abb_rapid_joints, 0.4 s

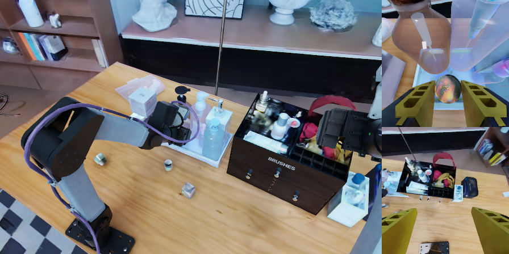R joints -12 73 110 -84 -6 -12, 260 -272 391, 70 -5 -71, 0 -100 7, 93. L joints -11 92 42 10 -5 -5, 408 164 72, 76 -6 -65, -7 -100 1, 40. Camera -110 -101 705, 63 27 -72, 40 -92 0
T_ROB_R: MoveAbsJ [-12.4,72.5,110.1,-83.5,-5.8,-12.2], vmax, fine, tool0;
T_ROB_R: g_MoveTo 92.9;
T_ROB_L: MoveAbsJ [-11.4,92.4,42.0,9.6,-5.2,-5.2], vmax, fine, tool0;
T_ROB_L: g_MoveTo 39.6;

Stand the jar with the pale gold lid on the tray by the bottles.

T_ROB_R: g_MoveTo 93.0;
T_ROB_L: MoveAbsJ [-11.4,93.9,42.0,9.5,-5.5,-5.3], vmax, fine, tool0;
T_ROB_L: g_MoveTo 0.0;
